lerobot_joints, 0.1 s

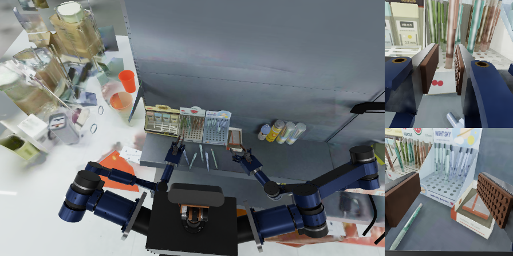R joints -45 22 -141 -44 59 116, 416 -216 148, 83 49 -26, 50 -87 -1, 59. L joints 53 78 -83 55 80 -123, 493 106 66, 97 -22 -5, -22 -98 1, 18. Camera -187 9 1272, 54 2 -84, 8 -100 2
{"right_j1.pos": -45.0, "right_j2.pos": 21.6, "right_j3.pos": -141.2, "right_j4.pos": -44.1, "right_j5.pos": 58.7, "right_j6.pos": 116.1, "right_grip.pos": 78, "left_j1.pos": 52.9, "left_j2.pos": 77.7, "left_j3.pos": -83.3, "left_j4.pos": 54.8, "left_j5.pos": 80.4, "left_j6.pos": -122.8, "left_grip.pos": 23}

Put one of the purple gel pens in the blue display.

{"right_j1.pos": -45.0, "right_j2.pos": 21.6, "right_j3.pos": -141.2, "right_j4.pos": -44.1, "right_j5.pos": 58.7, "right_j6.pos": 116.1, "right_grip.pos": 80, "left_j1.pos": 45.4, "left_j2.pos": 77.7, "left_j3.pos": -96.7, "left_j4.pos": 31.4, "left_j5.pos": 87.4, "left_j6.pos": -116.6, "left_grip.pos": 33}
